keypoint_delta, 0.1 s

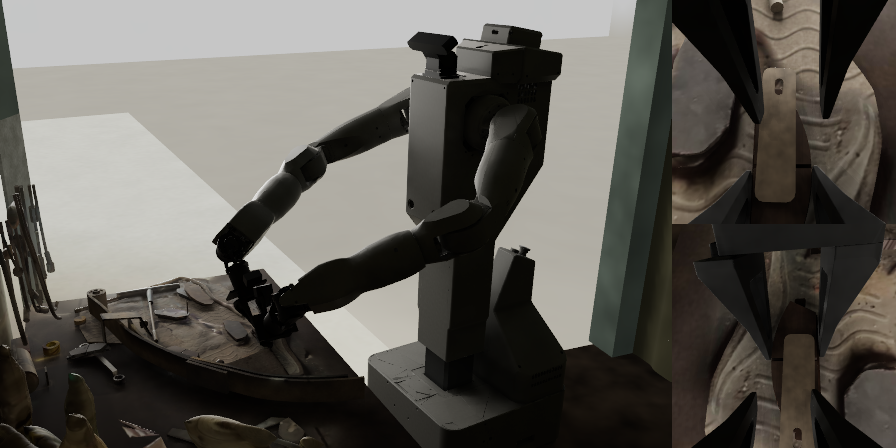R -196 841 1586, 42 72 -55, -86 13 -49, 33. L -176 862 1542, -33 72 61, 87 -1 49, 36. Base. Camera 876, 0 34 94, 100 0 0

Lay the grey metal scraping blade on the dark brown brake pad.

R493475520505498501497499496 L500500500513500507487500493
